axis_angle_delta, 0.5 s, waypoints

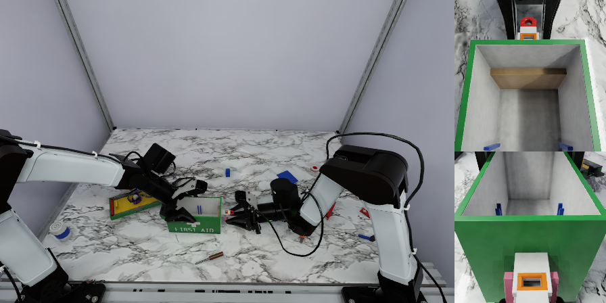R 222 -14 38, 1 96 -27, 100 -2 0, 28. L 225 96 75, -1 -70 -71, -100 2 0, 74. Camera -175 -1 643, 76 0 -65, 1 -100 1

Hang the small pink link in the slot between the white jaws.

right position: -0.2 0.2 0.0; rotation: 0.06 0.19 0.98 0.3; gripper: 4.1
left position: 0.0 0.0 -0.1; rotation: -0.42 0.63 0.66 0.3; gripper: 3.3
